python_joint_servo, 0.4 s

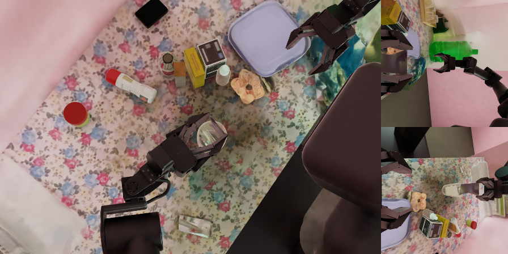R joints -34 -100 87 -130 -34 -3 20, 215 -246 185, 19 67 -72, 96 -26 0, 69. L joints -19 43 -58 -92 35 -19 -59, 279 4 210, -26 -96 -9, -97 26 1, 50. Camera 205 189 1199, 12 -16 -98, -81 -59 0
right.servo_j([-0.589, -1.741, 1.523, -2.270, -0.597, -0.051, 0.352])
right.gripper.move(0.069)
left.servo_j([-0.339, 0.748, -1.021, -1.608, 0.609, -0.325, -1.023])
left.gripper.move(0.050)

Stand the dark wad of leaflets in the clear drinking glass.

right.gripper.move(0.070)
left.servo_j([-0.335, 0.698, -1.027, -1.503, 0.594, -0.384, -1.051])
left.gripper.move(0.040)
